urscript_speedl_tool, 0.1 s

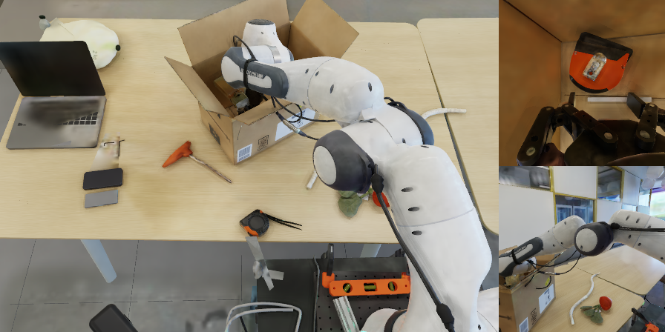R 0 938 619, -10 93 -35, -53 24 81, 83. Camera 972, 1 89 46, 100 -1 0

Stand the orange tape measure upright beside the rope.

speedl(in_tool([0.040, -0.001, 0.030, -0.03, 0.08, 0.32]), a=5)
rq_move(14)
